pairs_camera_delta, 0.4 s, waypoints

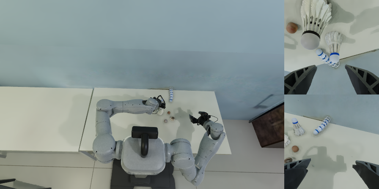R 431 164 1216, -26 -36 90, 95 -27 17, 79. L 164 60 1291, 42 -9 90, -79 -53 31, 50. Camera 1245, 2 -52 -85

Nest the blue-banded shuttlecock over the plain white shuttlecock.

L: position x=+1 y=-6 z=+24 rotation rx=-0.2 ry=+0.0 rz=+0.2 grip=+1
